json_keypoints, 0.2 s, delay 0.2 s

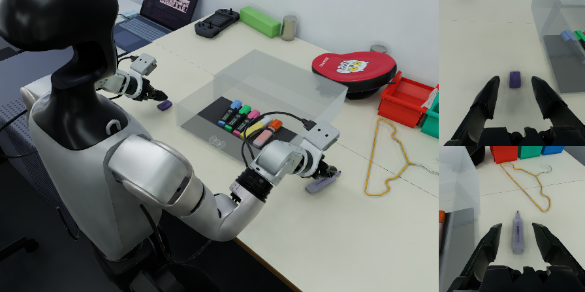R 387 -232 68, 78 -17 -60, -20 -98 1, 51. L 317 260 59, 78 -1 -63, 0 -100 1, 51. Camera -181 -432 667, 53 48 -70, 68 -74 0
{"right": {"points": [292.5, -211.8, 139.3, 393.9, -197.8, 67.3, 379.4, -267.1, 68.2]}, "left": {"points": [223.5, 260.7, 134.6, 317.0, 224.4, 59.7, 316.6, 295.6, 58.6]}}

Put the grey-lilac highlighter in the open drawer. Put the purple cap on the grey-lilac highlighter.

{"right": {"points": [293.8, -217.4, 132.1, 393.3, -204.4, 57.5, 377.1, -273.5, 57.4]}, "left": {"points": [223.6, 260.7, 134.7, 317.0, 224.3, 59.7, 316.8, 295.3, 58.6]}}
